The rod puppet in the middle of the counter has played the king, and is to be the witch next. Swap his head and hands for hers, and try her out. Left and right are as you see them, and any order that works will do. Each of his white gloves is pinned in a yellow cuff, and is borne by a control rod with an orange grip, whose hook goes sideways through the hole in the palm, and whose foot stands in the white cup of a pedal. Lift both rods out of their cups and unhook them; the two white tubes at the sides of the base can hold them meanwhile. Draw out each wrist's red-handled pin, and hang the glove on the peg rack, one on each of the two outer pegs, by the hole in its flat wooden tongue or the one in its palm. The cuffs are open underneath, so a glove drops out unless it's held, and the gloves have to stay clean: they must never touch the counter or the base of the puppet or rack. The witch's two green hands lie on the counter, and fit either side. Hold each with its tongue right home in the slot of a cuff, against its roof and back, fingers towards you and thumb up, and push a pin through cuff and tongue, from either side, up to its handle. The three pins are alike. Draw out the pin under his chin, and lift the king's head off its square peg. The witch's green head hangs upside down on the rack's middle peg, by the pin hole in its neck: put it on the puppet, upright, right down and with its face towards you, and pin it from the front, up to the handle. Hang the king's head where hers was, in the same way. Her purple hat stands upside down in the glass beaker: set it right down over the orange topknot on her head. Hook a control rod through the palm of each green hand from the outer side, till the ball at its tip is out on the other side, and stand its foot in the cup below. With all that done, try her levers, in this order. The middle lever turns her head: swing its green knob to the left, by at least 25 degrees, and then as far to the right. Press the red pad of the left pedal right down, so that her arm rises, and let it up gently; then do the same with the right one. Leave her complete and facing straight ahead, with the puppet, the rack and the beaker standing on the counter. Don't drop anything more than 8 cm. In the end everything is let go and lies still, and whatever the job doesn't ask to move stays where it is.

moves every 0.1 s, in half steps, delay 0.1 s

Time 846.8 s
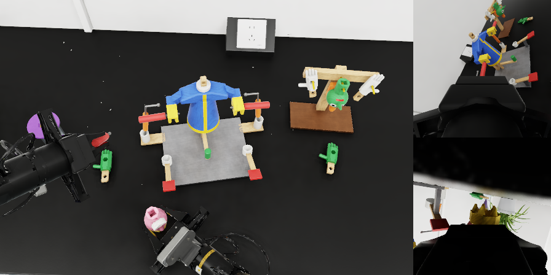C561 R478691308427518566436518425049 L460642330562543565532562429013

R521508524495514509490
R521510524495514509490
R518508520495512507490
R516504516496510504490
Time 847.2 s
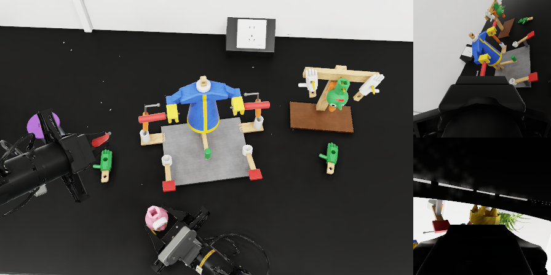C561 R479692309429517568434517427049 L460642330562543565532562429013

R509500509498506504490
R504500504
hold
hold
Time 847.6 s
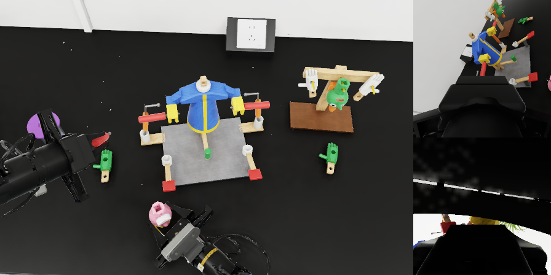C561 R480692311431516570431515429049 L460642330562543565532562429013

hold
R498508498
R496512496
R496512496
R496510496
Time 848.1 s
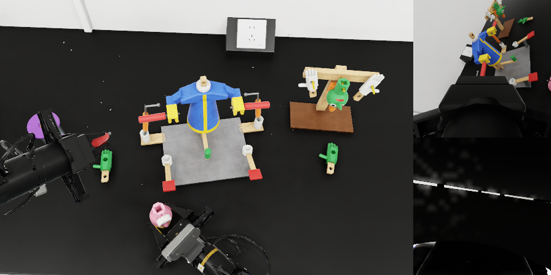C561 R480694311431517570431514429049 L460642330562543565532562429013

R494510497502498500490
R494506497
R494502497
R494500497
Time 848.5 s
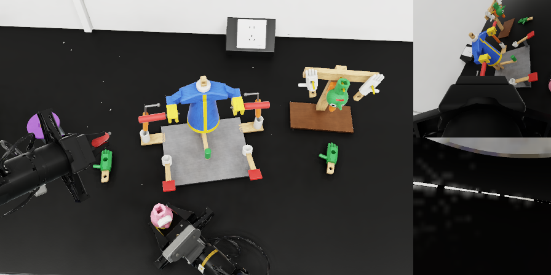C561 R480695311431516571431514429049 L460642330562543565532562429013

R494500497
R494500497
R496500496
R496500496
R496500498
R496500498
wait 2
